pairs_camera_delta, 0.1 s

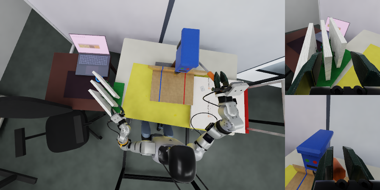R 351 -97 447, -8 -98 18, 99 -10 -7, 17. L -190 87 680, -50 -79 35, 85 -53 1, 51. Camera 884, 0 -13 -99

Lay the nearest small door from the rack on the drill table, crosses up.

R: position x=+0 y=+0 z=+0 rotation rx=+0.1 ry=+0.0 rz=-0.1 grip=-1 | L: position x=-24 y=+15 z=+0 rotation rx=-1.4 ry=-1.5 rz=-4.2 grip=-1
